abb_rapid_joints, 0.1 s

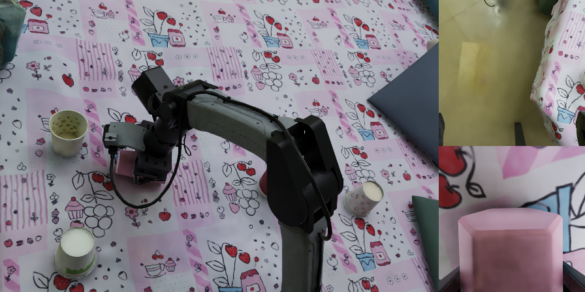R joints 8 125 91 -51 -8 -52, 426 -151 32, 8 15 -98, 87 -50 0, 65. L joints 14 76 98 -84 6 11, 269 277 322, 46 1 -89, 3 -100 0, 98. Camera 76 199 846, 32 -53 -79, -50 -80 33
T_ROB_R: MoveAbsJ [7.6,124.5,91.1,-50.5,-7.9,-52.2], vmax, fine, tool0;
T_ROB_R: g_MoveTo 65.2;
T_ROB_L: MoveAbsJ [13.8,76.0,97.6,-84.5,5.8,10.5], vmax, fine, tool0;
T_ROB_L: g_MoveTo 98.2;

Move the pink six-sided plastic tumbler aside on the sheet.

T_ROB_R: MoveAbsJ [7.5,122.9,94.9,-55.9,-8.1,-52.2], vmax, fine, tool0;
T_ROB_R: g_MoveTo 63.4;
